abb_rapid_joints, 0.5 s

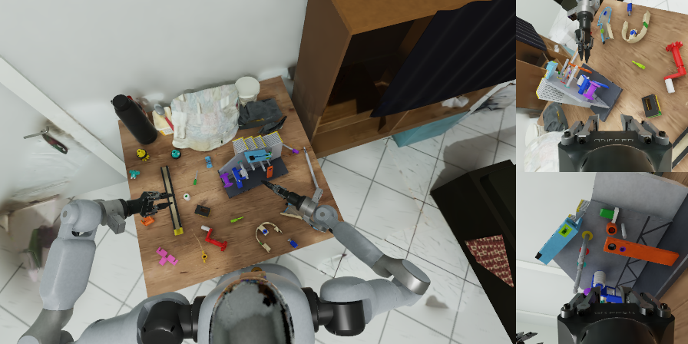R joints -59 37 -15 101 113 -12 -18, 469 -66 111, 60 79 -11, 12 -23 -97, 30. L joints 118 -17 -85 -113 -17 -30 66, 381 288 255, 32 -67 -67, -64 37 -67, 35. Camera 78 -21 1264, 36 -2 -93, -8 -100 -1
T_ROB_R: MoveAbsJ [-58.7,37.3,-15.1,100.6,113.5,-12.4,-17.7], vmax, fine, tool0;
T_ROB_R: g_MoveTo 30.0;
T_ROB_L: MoveAbsJ [117.8,-17.2,-85.1,-113.5,-17.0,-29.7,66.4], vmax, fine, tool0;
T_ROB_L: g_MoveTo 34.7;

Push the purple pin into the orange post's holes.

T_ROB_R: MoveAbsJ [-50.8,31.9,-15.7,97.0,99.3,-16.7,-17.4], vmax, fine, tool0;
T_ROB_R: g_MoveTo 31.2;
T_ROB_L: g_MoveTo 35.0;
